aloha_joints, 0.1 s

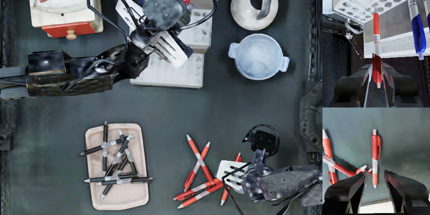R joints 26 0 40 8 43 131, -160 -198 50, -13 5 -99, -33 -95 0, 26. L joints 10 7 7 66 37 -77, 205 -45 272, 66 -61 -44, 69 72 5, 11. Camera 1 1 852, 2 -1 -100, 1 -100 1
[0.177, 0.130, 0.118, 1.146, 0.652, -1.340, 0.19, 0.452, -0.005, 0.702, 0.133, 0.753, 2.278, 0.43]

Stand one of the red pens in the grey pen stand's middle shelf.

[0.177, 0.130, 0.118, 1.145, 0.651, -1.340, 0.00, 0.452, -0.006, 0.705, 0.134, 0.746, 2.277, 0.44]
